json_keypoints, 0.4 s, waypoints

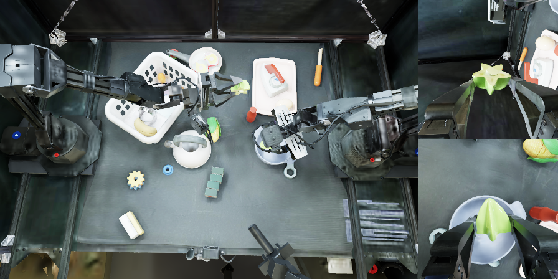R -3 -166 90, -4 46 -89, 91 37 16, 40. L 116 -63 212, 16 -98 -7, -1 7 -100, 45. Camera -279 -2 925, 32 2 -95, 2 -100 -1
{"right": {"points": [1.4, -221.0, 196.0, -30.1, -176.7, 84.9, 24.5, -154.3, 94.4]}, "left": {"points": [96.3, 55.1, 220.6, 115.7, -60.6, 179.5, 116.4, -65.3, 244.5]}}

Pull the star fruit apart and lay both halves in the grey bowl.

{"right": {"points": [7.7, -213.6, 194.0, -10.7, -170.3, 83.2, 8.4, -164.7, 84.0]}, "left": {"points": [96.3, 55.2, 220.8, 116.0, -62.1, 201.9, 116.2, -63.5, 222.1]}}
